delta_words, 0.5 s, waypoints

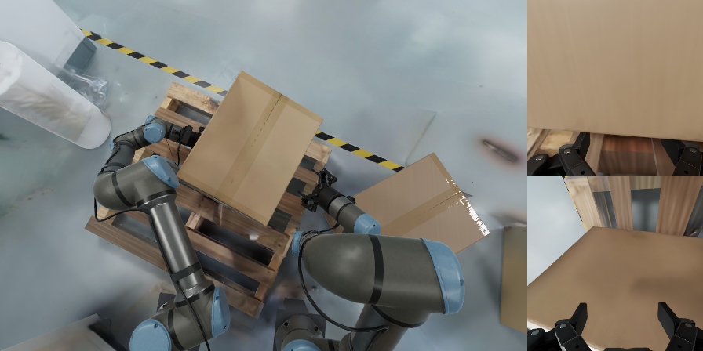R 99 1020 210, -48 65 59, -54 31 -78, 88. L -296 1269 421, 87 42 -27, -34 10 -94, 88. Camera 1326, -5 97 22, 100 6 0

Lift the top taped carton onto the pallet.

R right 0 tipaway 0 L left 2 down 8 away 2 cw 1 tipleft 1 open 1
